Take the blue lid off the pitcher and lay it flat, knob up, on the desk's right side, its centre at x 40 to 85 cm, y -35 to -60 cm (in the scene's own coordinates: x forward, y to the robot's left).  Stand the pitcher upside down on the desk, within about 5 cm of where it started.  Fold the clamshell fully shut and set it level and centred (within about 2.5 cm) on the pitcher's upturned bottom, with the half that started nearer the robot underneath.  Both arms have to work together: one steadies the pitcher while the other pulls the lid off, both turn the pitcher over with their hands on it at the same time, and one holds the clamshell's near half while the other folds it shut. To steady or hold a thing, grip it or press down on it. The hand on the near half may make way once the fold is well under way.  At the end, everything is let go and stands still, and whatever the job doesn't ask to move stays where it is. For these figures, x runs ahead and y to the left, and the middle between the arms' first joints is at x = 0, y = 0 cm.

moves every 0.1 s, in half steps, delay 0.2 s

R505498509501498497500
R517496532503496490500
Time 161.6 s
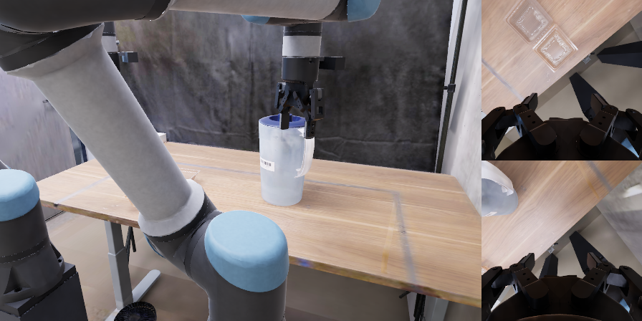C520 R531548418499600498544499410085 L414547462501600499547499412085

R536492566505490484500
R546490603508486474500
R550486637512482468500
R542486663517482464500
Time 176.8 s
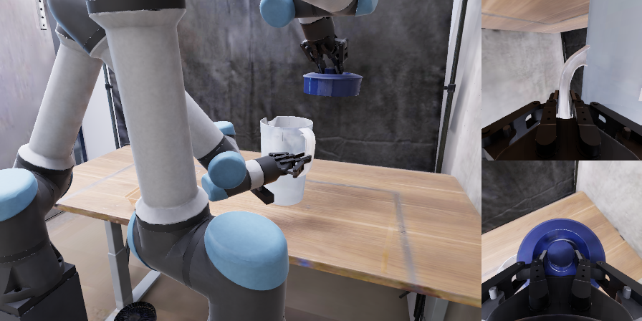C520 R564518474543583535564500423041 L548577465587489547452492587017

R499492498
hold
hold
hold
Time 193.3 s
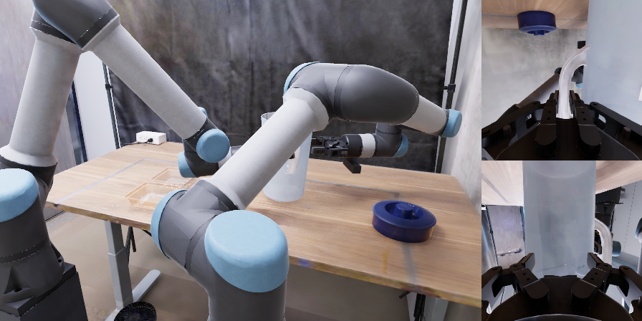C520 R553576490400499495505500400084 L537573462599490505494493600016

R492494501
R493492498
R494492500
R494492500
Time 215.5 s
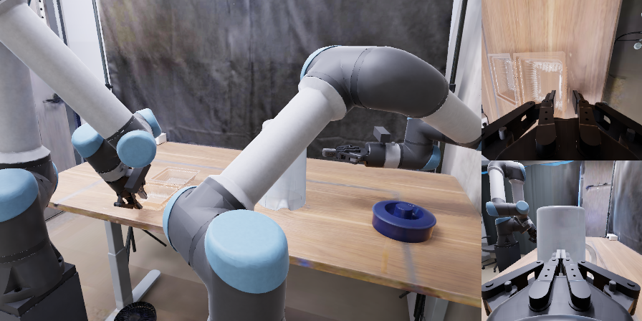C520 R566579481401500517517501599001 L425614465517583553473556421027

L503504501499500498472
L503502501499500498472
L502500499500500500475
L501500502500500500491
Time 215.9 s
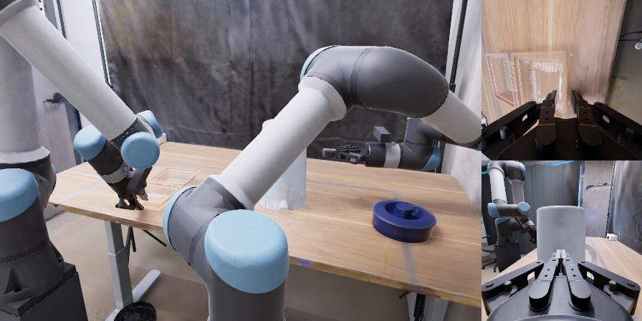C520 R566579481401500517517501599001 L426615466518583553474556421009

L500500500500500500494
L500500500500500500494
L502500499500500500494
hold
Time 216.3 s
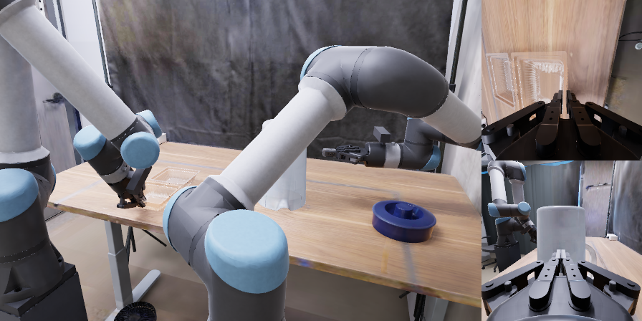C520 R566579481401500517517501599001 L426615466517583553474556421006

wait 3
L502492499
L500484500
L503456501500504500494
L505436502500508500494
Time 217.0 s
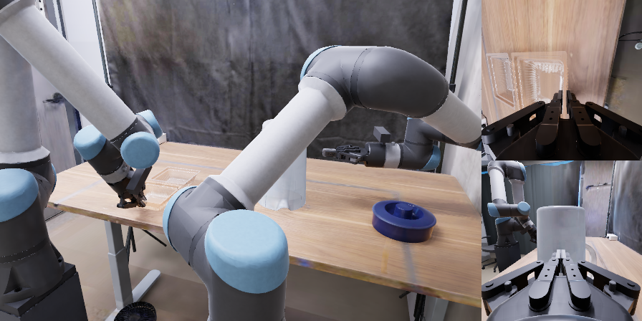C520 R566579481401500517517501599001 L426614466517583553474556421006

L514402504499520498494
L518386504499530498494
L523370505499538498494
L523368505500540500494
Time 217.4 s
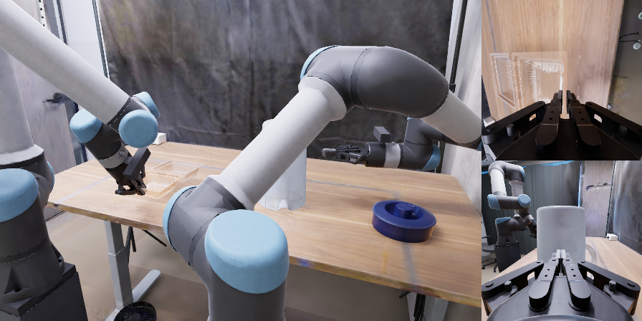C520 R566579481401500517517501599001 L428599467523583551466556424006

L525366504500542500494
L523366505502542499494
L523366505502542499494
L523366505502540499494
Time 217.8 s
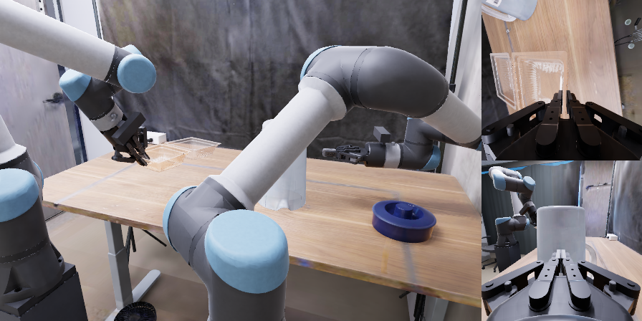C520 R566579481401500517517501599001 L432575467535583543447555436006

L523370505500540500494
L520374504500538500494
L516404503500530500494
L511430502500522500494
